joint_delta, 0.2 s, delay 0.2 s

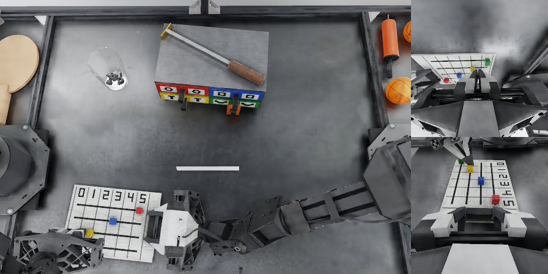R joints 19 37 11 -127 26 141, -126 124 19, 7 86 -50, 100 -8 1, 43. L joints -47 2 43 15 59 40, -141 268 26, 32 -1 -95, 9 100 2, 0. Camera -127 -1 688, 29 1 -96, 0 -100 -1

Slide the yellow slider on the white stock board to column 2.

R500500500500500500457 L520515478509499517500
